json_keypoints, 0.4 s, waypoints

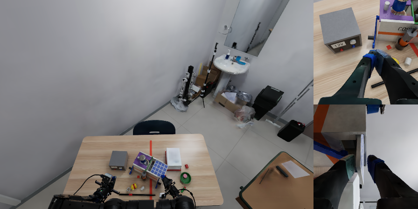R 250 -91 121, 80 60 -1, 0 1 100, 16. L 212 226 247, 78 -34 -53, -40 -92 0, 0. Camera -86 -20 1222, 70 -3 -71, -3 -100 2
{"right": {"points": [153.6, -162.3, 121.3, 249.8, -90.8, 102.6, 249.8, -90.4, 138.5]}, "left": {"points": [118.7, 267.0, 309.8, 208.3, 217.2, 246.7, 216.3, 235.5, 246.7]}}

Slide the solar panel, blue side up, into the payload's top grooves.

{"right": {"points": [129.8, -178.5, 122.1, 226.2, -107.3, 103.5, 226.4, -107.1, 139.0]}, "left": {"points": [118.7, 266.9, 309.9, 208.4, 217.1, 246.8, 216.3, 235.5, 246.8]}}
